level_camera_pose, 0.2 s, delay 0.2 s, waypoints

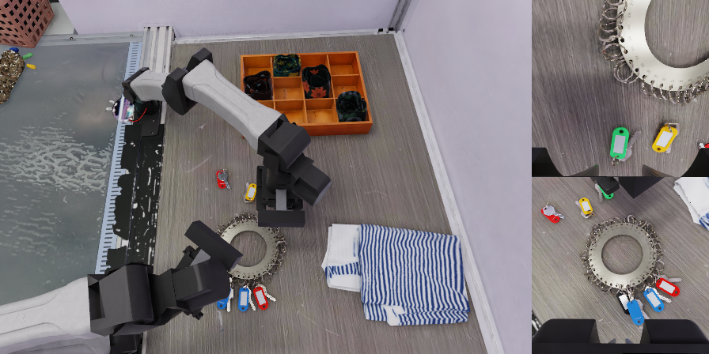R -124 706 121, 27 86 43, 79 5 -61, 10. L 24 773 376, -4 100 1, -100 -4 1, 47. Camera 832, 0 89 45, 100 0 0
R469677280527586543579505439010 L506693344496600501400496501047

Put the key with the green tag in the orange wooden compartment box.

R473673281534583544579500439012 L506696347498600502400498501046
